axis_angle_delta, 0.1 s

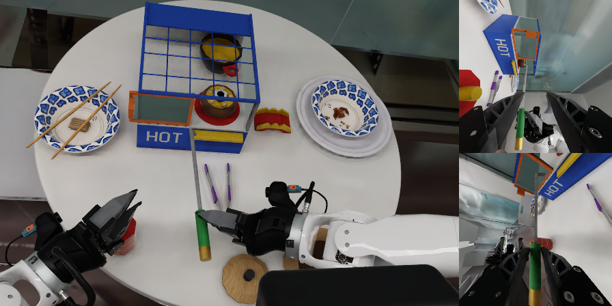R 302 9 145, 47 78 -40, 3 -47 -88, 18. L 327 125 172, 69 -72 8, 0 11 99, 39. Camera 5 141 856, 50 -23 -83, -13 -97 19

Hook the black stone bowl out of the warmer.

right position: 0.3 -0.6 0.6; rotation: 0.98 0.12 -0.17 5.5; gripper: 0.0
left position: -2.3 -2.6 -0.6; rotation: -1.00 0.05 -0.03 2.3; gripper: 4.0
